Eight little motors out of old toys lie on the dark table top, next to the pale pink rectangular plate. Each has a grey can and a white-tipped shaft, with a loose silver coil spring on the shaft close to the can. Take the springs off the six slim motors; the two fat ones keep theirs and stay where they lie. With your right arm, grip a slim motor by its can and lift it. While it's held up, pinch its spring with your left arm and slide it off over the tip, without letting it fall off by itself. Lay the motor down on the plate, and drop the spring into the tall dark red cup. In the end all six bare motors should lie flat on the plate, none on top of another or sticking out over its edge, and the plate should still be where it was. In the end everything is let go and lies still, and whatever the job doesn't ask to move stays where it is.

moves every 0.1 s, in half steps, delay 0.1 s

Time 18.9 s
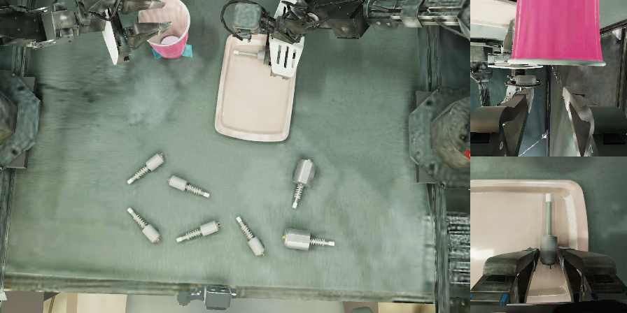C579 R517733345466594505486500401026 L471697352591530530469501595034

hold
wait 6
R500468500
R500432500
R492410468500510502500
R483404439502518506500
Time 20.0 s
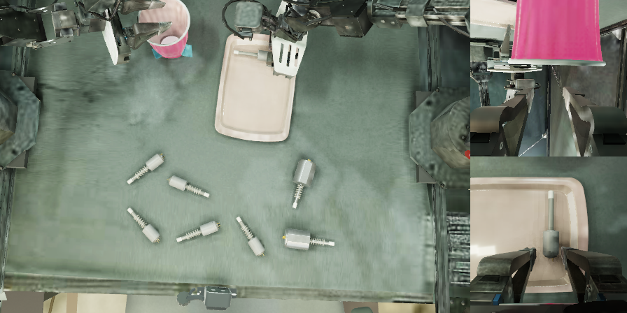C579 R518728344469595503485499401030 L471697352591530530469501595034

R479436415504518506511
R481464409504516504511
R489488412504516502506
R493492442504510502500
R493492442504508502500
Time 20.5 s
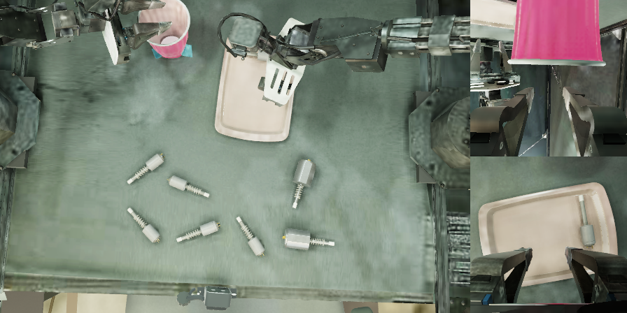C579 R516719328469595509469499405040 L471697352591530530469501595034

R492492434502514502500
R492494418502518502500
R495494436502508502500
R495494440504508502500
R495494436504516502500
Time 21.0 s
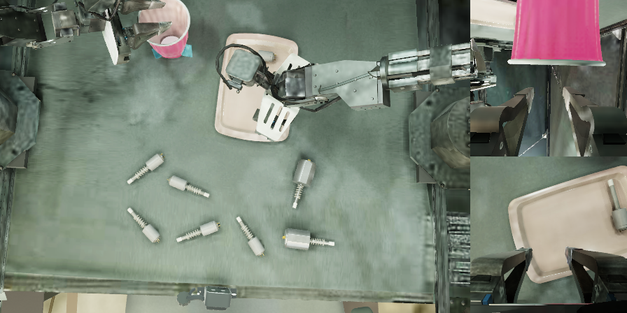C579 R515719314470595513457499410040 L471697352591530530469501595034

R493496416502516502500
R491494436502508502500
R487496441502510502500
R485496437502516502500
R483496417502516502500
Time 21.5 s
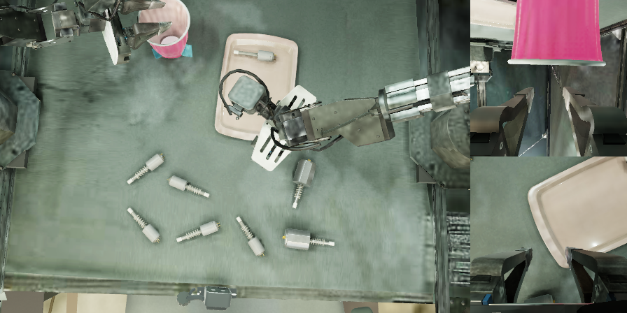C579 R515720300473595517445500416040 L471697352591530530469501595034

R484494435502508502500
R487494437504510502500
R484494433502516502500
R485496415502518502500
R488494435502510502500
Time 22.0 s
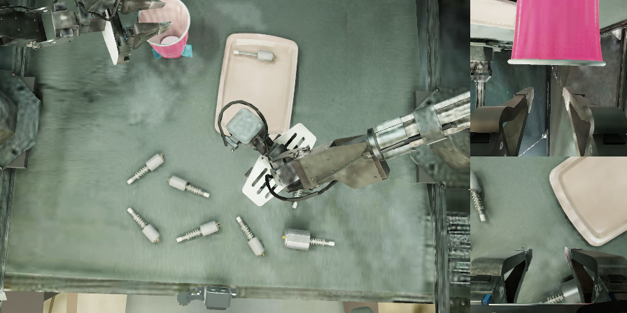C579 R514720286476595521434501425040 L471697352591530530469501595034

R489494437502510502500
R484494433502516502500
R483494417502518504500
R488494435502510504500
R489496439502510504500
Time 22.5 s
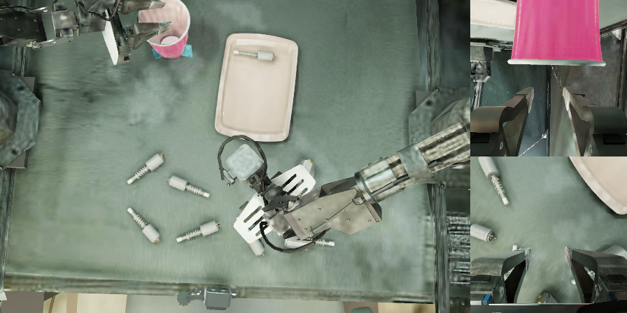C579 R513721271480595525426502433040 L471697352591530530469501595034

R487498443502512502500
R487498441502512502500
R491498444500510502500
R492496460500508504500
R490498468500506504500
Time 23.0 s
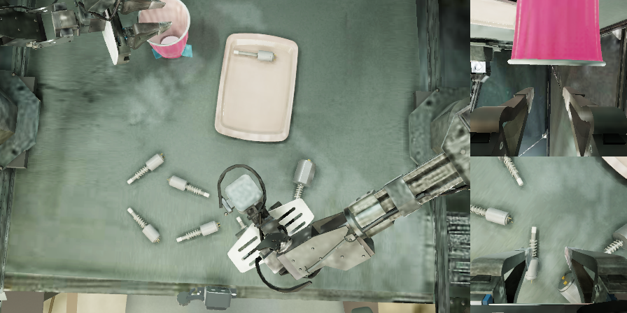C579 R512722260482595527420502440040 L471697352591530530469501595034

R490500472500504504500
R491500474500504504500
R493500474
R493498476500504504500
R493500478
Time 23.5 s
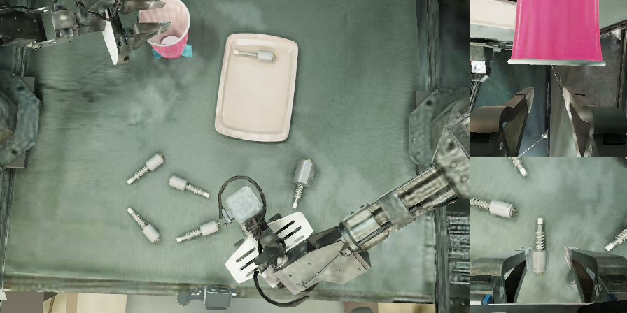C579 R511724255483594528417502444040 L471697352591530530469501595034

R493498476500504504500
R493496480
R493494486
R493490490
R494490492
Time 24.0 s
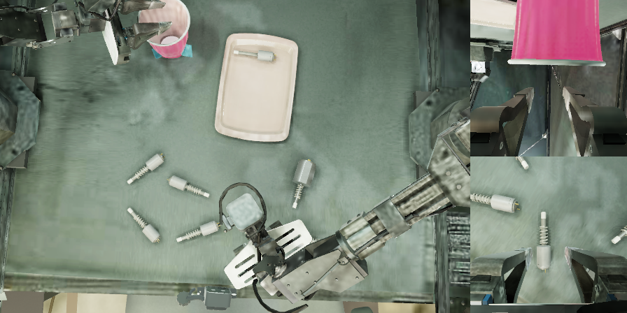C579 R511725253484594529416502446040 L471697352591530530469501595034

R494490492
R494490492
R494492494
R496494496
R496496498
hold
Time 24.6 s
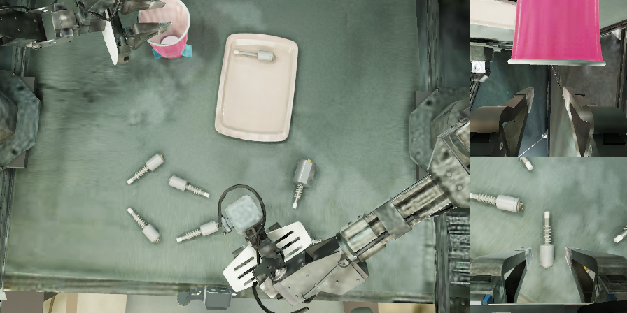C579 R511724252483594529416501446040 L471697352591530530469501595034

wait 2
R508524492
R513546479
R515560481
R517562489
R514544499
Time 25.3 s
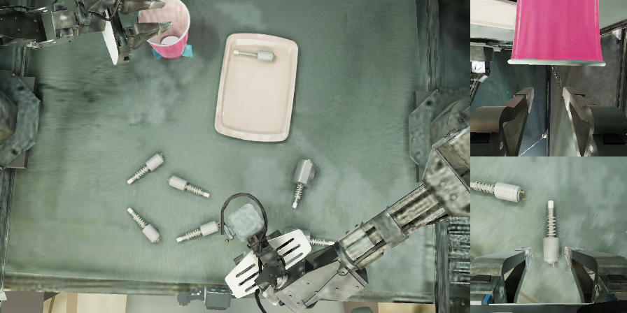C579 R511730249481594528416500446040 L471697352591530530469501595034

R510526505
R508512508
R508510508
R506508506
R504504504
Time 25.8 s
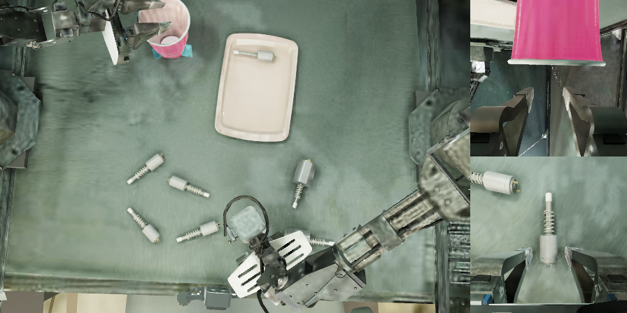C579 R512734249482594529416501446040 L471697352591530530469501595034

R502502502500500498470
R500502502500500498470
R502504502500500498482
R502502502500500498490
R500502504500500498490
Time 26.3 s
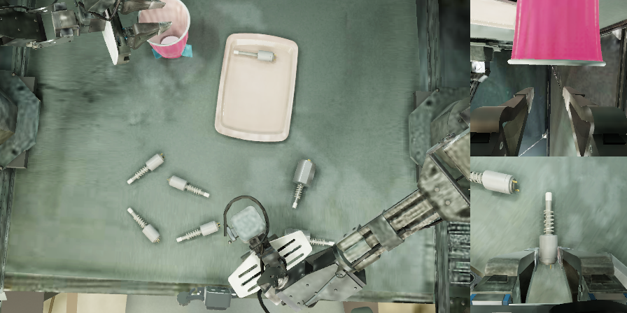C579 R512734249482594529416500446021 L471697352591530530469501595034

R502502502500500498490
R502472504
R500442506
R498442504
R489426517496492506490
R486420535496484508490
R487416549496480508490
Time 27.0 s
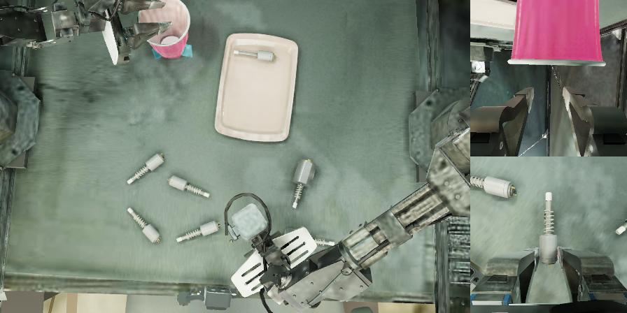C579 R514728251483594530418504442021 L471697352591530530469501595034

R489430565498478508490
R490442575498474508490
R492452575500474508490
R490454577500474508490 L509492483502504498500
R492456577500472508490 L518488469502508496500
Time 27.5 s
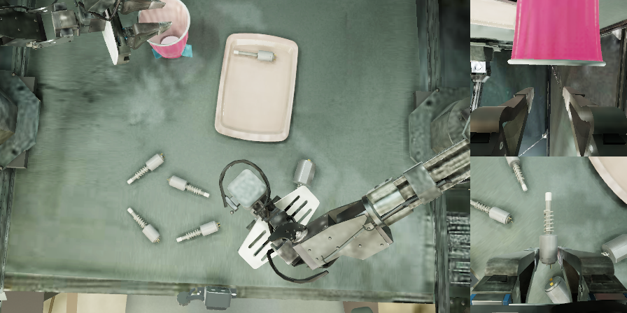C579 R513717265475593526431502428021 L471697352591530530469501595034

R494458572500474508490 L524484461502512494500
R494458574500474508490 L533474452502514492500
R492458577500472508490 L539468446503516490500
R494460572498474508490 L543468444503518488500
R494458574498474508490 L543466440503520488500
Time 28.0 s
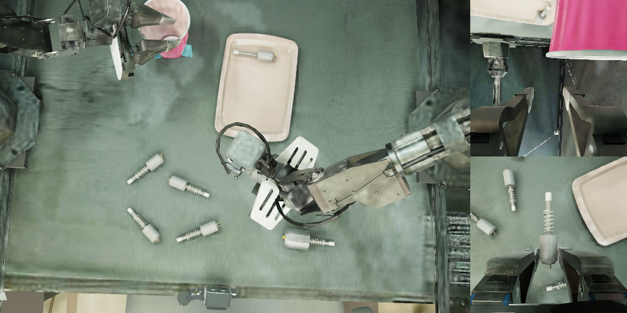C579 R513710281467592520449501414021 L477695341594527520479502598034

R494460574498474508490 L545470439503518488500
R494462570498476508490 L543474442503518490500
R494460570498476508490 L541480440503518490500
R494460572498474508490 L537482446503516490500
R494462568498476508490 L535486448503514490500
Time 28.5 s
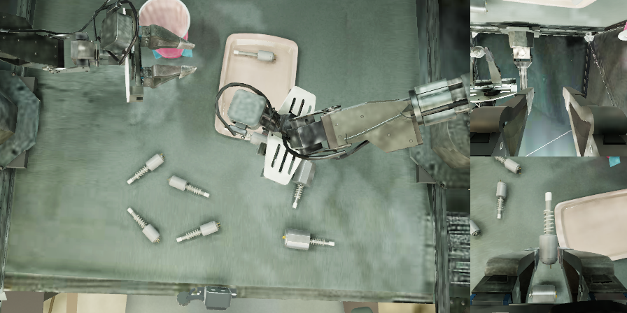C579 R512703296461591513470501405021 L485691327598520507493502600034

R494464566498480508490 L530488456501512490500
R493466556496480508490 L524492467502510492500
R495470546496484506490 L519494477502508494500
R492474540496488506490 L517494481502506494500
R491476527498492506490 L513492487502504496500
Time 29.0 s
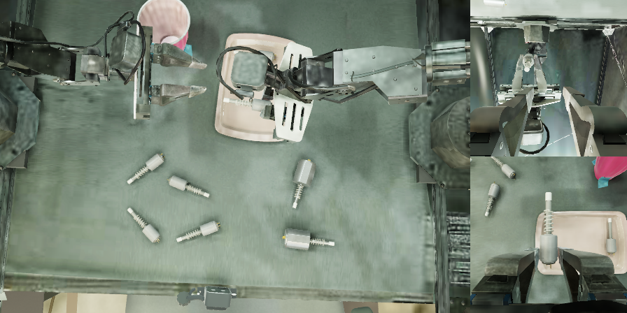C579 R513699310457590506487500401021 L490690319599515499501502600034

R489474521498494508490 L510492493
R487472519498494508490 L508490500
R487474519498494508490 L506492502
R485472521498496508490 L506492504
R485470519498496508490 L506492502
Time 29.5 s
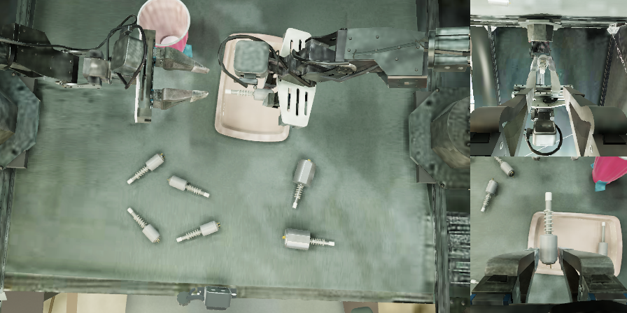C579 R513698314457590503494500400021 L490690317599514497503501600034

R483470519498496508490 L504496502
R485472517498498508490
R485474511498500508490
R484478507498500508490
R486478503498500508490
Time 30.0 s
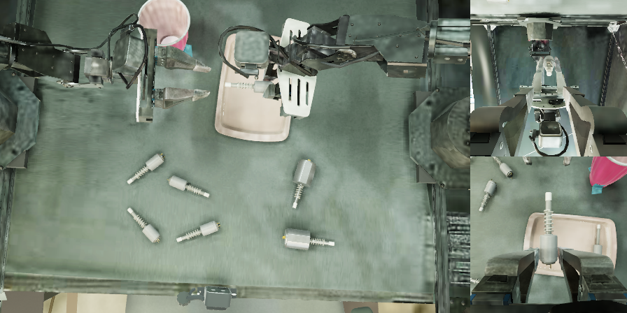C579 R513697316456590501496500400021 L491689317599514497503501600034

R486478505500500508490
R486478505500502508490
R484478505500502508490
R488482505
R492488502
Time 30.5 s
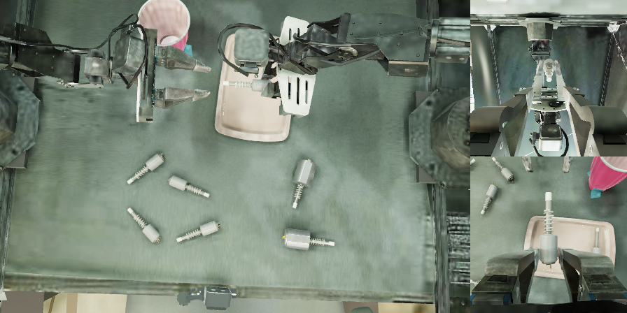C579 R512695317454589501497500400021 L491689317599514497503501600034

R496494502
hold
hold
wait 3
L522502499
L540504498
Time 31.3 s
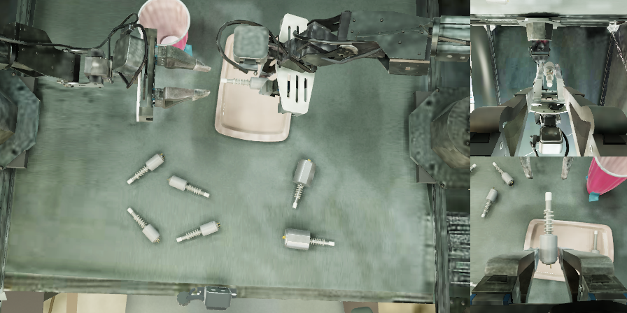C579 R511694317453588502496500400021 L492689318599514498502501600034

L538506496
L536506492
L533504488
L532504490
L526502491
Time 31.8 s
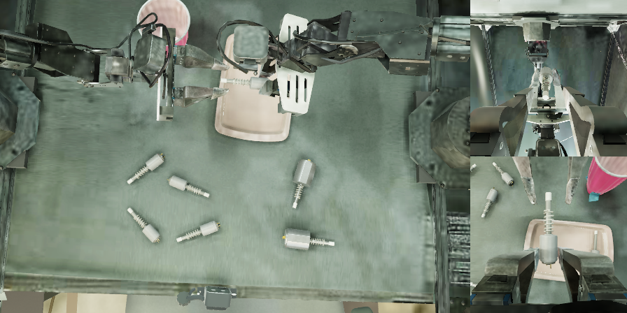C579 R511694317453588502496500400021 L499690319599514498502501600034

L520500491
L518500491
L518500491
L518502491
L518502491
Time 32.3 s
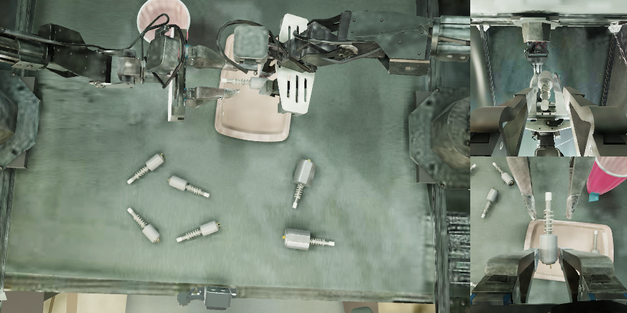C579 R511694317453588502496500400021 L504691319599514499501501600034

L511498489
L505500490
L503496490
L501496490500502498473
L501496490500502498473
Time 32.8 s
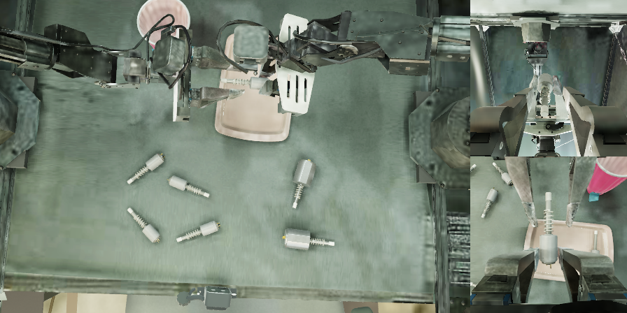C579 R511694317453588502496500400021 L505692319599514499501501600028

L501496490500502498484
L500498494
L500498496
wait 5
L480496499
L458494498
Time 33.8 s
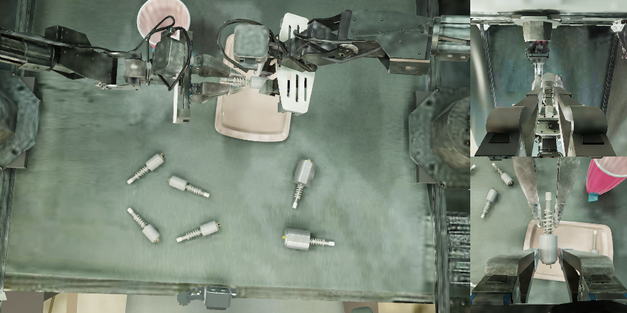C579 R511694317453588502496500400021 L505691318599513498502501600011

L432488504
L418488504
R500500504 L412488509500498502491
R503510512500502498490 L422498532498490504491
R505522516 L433508554496484508491
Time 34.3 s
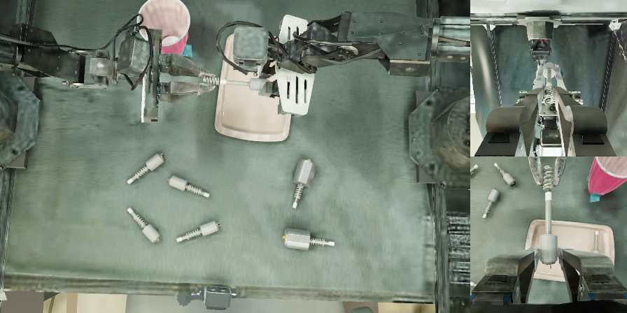C579 R511694316453588501496500400021 L492689317599513497503499600011

R505530520500502494490 L438520573497478512491
R507530512500502492490 L455518557497482510491
R509544516497502490490 L461520558497482510491
R511556525497504490490 L462526566497480512491
R516568535497506486490 L458530582495476514491
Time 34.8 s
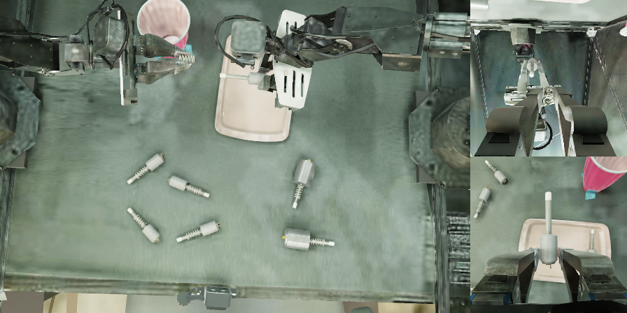C579 R511697321455589502494500400021 L482690329598518508491500600011

R515554525499504488490 L467526564497480512491
R515562525497504488490 L467524558497482510491
R516572531499506488490 L465524560497480512491
R518578535497506486490 L464526566497480512491
R516582531497506488490 L465524562495480510491
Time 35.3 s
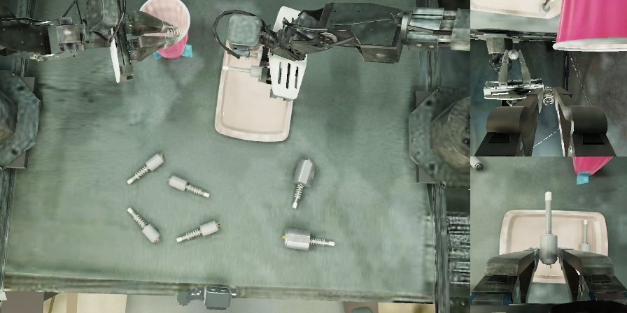C579 R512708328460592504489500401021 L476693342595525521478500598011

R515584521497504490490 L469522554495482510491
R515576513498502492490 L472520544496486508491
R514566505500500494490 L480516529496490506491
R514558499500500494490 L487512515496494504491
R512548497 L490510509496496504491
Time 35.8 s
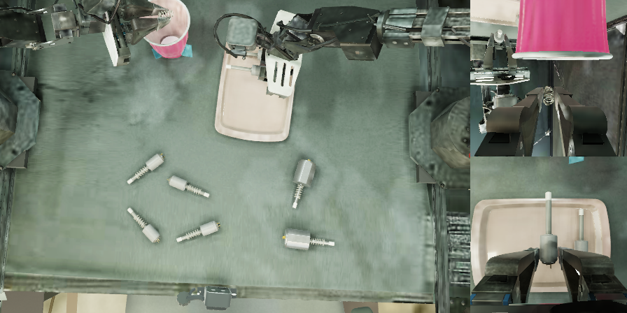C579 R513722333464593505486500401021 L472696351591529529470499595011

R512542495 L492508506
R512534495 L492506506
R514530493 L492506508
R514530493 L494506506
R514530493 L496506504
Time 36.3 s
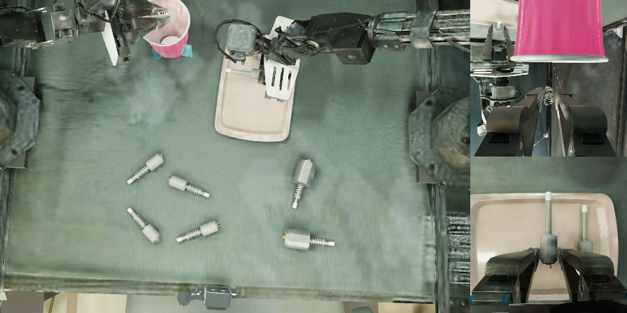C579 R513727333464593505486500401021 L471697351591530530469500595011

R514530493 L496504500
R512528493 L498504500
R514522493 L498502500500500500525
R514518493 L498502500500500500525
R514516493 L500500500500500498519
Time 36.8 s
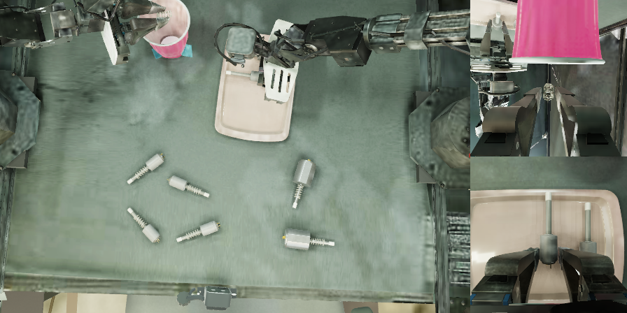C579 R513730333464593505486500401021 L471697352590531530468501595023

R514514493
R514512493
R514512493
R510510493
R506506496
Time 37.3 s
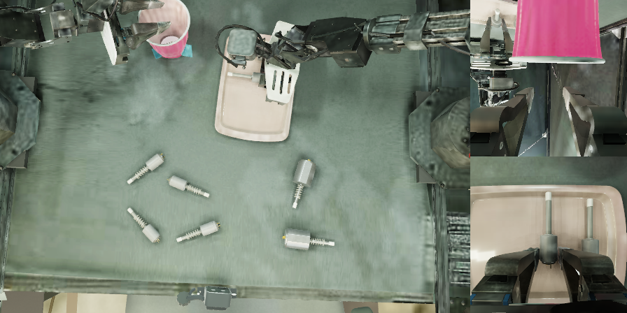C579 R514731333465594505487500401021 L471697351591530530468501595034

R506504498
hold
hold
R500500500500500500514
R500500500500500500510
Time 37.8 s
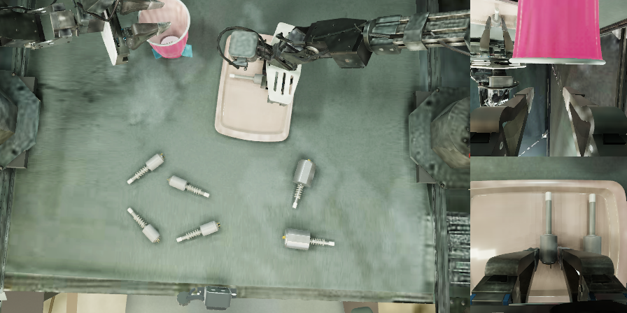C579 R515732332466594505487500401022 L471697351591530530469501595034

R500500500500500500506
hold
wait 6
R500468500
R498436500
R487412473500494502500
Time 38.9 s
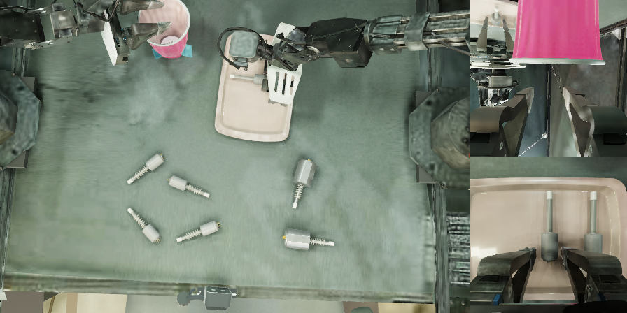C579 R516731332468595504487499401030 L471697351591530530468501595034

R469404446500490504500
R462434422500484504511
R459462414502482504511
R461480416502484504506
R462484418502484506500
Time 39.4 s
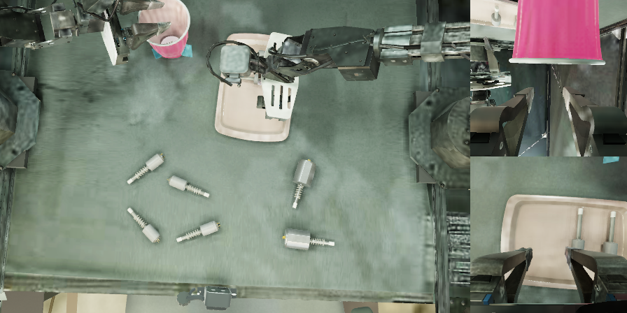C579 R512720319468595501495499400039 L471697351591530530468501595034

R462490418500484504500
R462494418500484502500
R462494418500484502500
R464494418500484502500
R463494414500484504500
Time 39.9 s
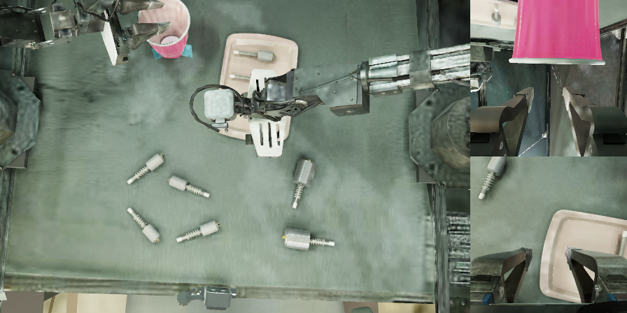C579 R506719302467594497507499400039 L471697351591530530468501595034

R463494416500486504500
R463494414500484502500
R463494414500484502500
R463492414500484502500
R463494414500484502500
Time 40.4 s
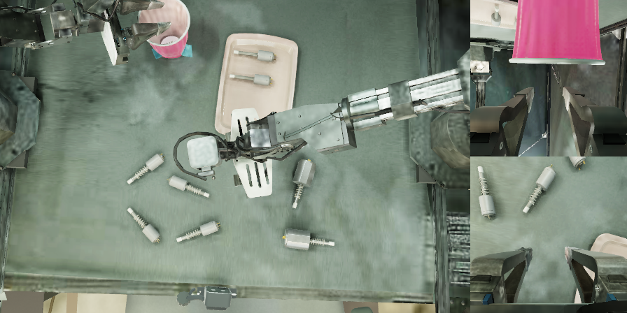C579 R500720284468594493519499402039 L471697351591530530468501595034

R463492414500484504500
R466498420500486504500
R470500428498488502500
R473500439498490502500
R475498451500492504500
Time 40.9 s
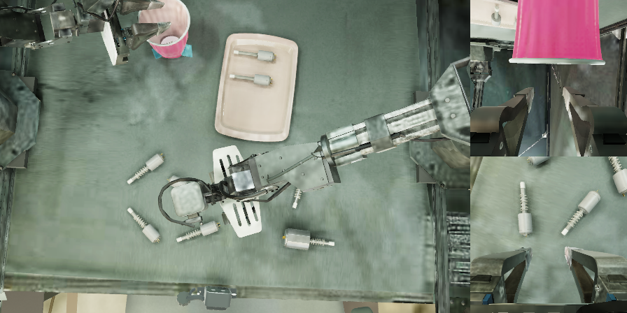C579 R494722268469595490530499405039 L471697351591530530468501595034

R480494463500494504500
R484496471498494504500
R485498475
R485498477498496504500
R485496477500496504500
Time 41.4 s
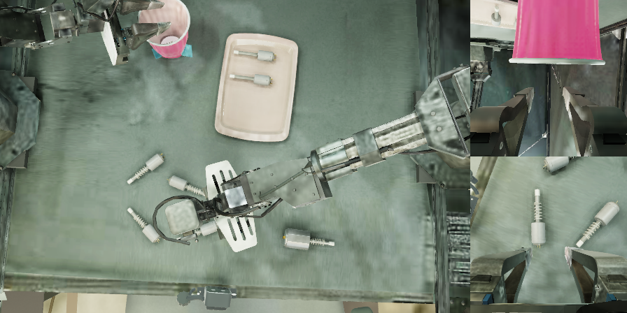C579 R492725263470595489533499406039 L471697351591530530468501595034

R487496475498496504500
R487496477498494504500
R487498477498494504500
R487492483
R489488485
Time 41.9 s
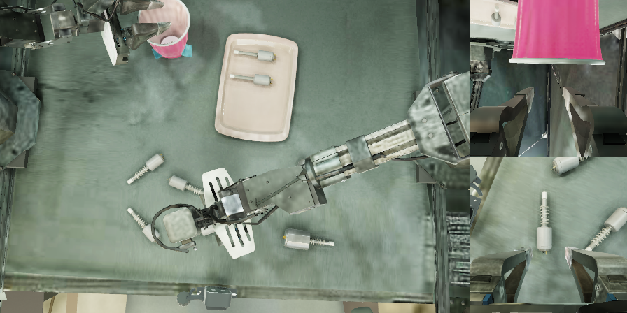C579 R491727260470595488536499407040 L471697351591530530468501595034

R489486487
R489486489
R489484489
R489484489
R493488490
R496492496
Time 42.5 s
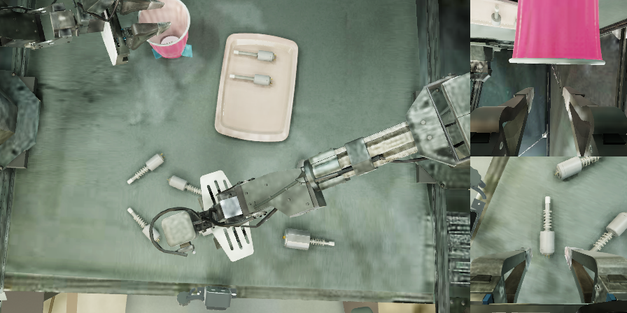C579 R490726259469594487536499407040 L471697351591530530468501595034

R498494498
R498494500
hold
R498496500
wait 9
R494518498
R490540497
R490554499
